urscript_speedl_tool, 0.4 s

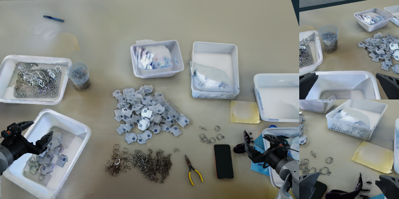R 420 1041 306, -28 59 76, 93 -1 36, 79. L -385 909 313, 36 59 72, 90 0 -44, 79. Camera 1190, 0 91 43, 100 0 0

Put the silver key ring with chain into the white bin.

speedl(in_tool([0.000, 0.000, 0.000, 0.00, 0.00, 0.00]), a=5) # right
rq_move(0) # right
speedl(in_tool([0.037, 0.042, 0.070, -0.14, -0.26, 0.29]), a=5) # left
rq_move(0) # left
